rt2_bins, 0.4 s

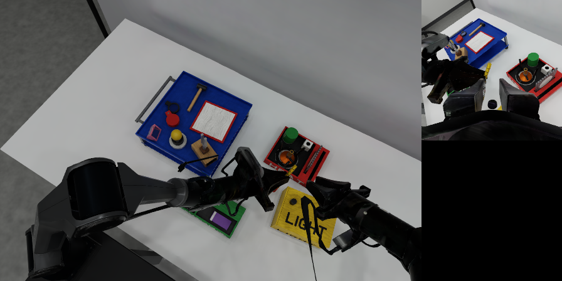R 416 -127 239, 31 76 -58, 78 -55 -30, 21. L 412 -60 189, 70 -69 -18, 61 71 -34, 7. Camera 167 1 835, 34 20 -92, 52 -86 0

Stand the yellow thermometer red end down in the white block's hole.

0 133 137 124 141 148 116 199 128 127 129 128 128 127 255
